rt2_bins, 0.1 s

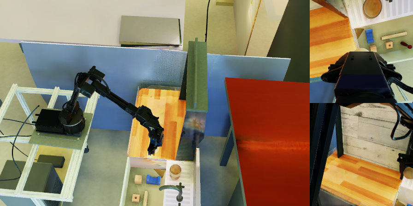R 353 -91 218, 1 0 -100, -20 -98 0, 40. Camera 432 -733 1310, -7 62 -78, 99 12 0

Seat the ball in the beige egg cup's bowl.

0 137 124 128 127 127 126 126
